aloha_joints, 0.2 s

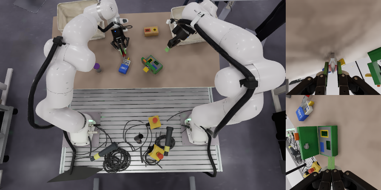R joints 4 -1 6 -127 40 106 -45, 433 -179 122, -31 57 -77, 52 -57 -63, 0. L joints -27 40 10 -81 -32 79 -5, 474 111 25, -71 -25 -66, 7 -96 28, 17. Camera -141 -26 1069, 28 0 -96, -1 -100 -1
[-0.464, 0.693, 0.174, -1.413, -0.556, 1.378, -0.083, 0.20, 0.076, -0.014, 0.110, -2.210, 0.694, 1.857, -0.793, 0.00]

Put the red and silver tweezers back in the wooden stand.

[-0.464, 0.691, 0.174, -1.411, -0.555, 1.376, -0.085, 0.00, 0.045, -0.029, 0.081, -2.223, 0.661, 1.823, -0.831, 0.00]
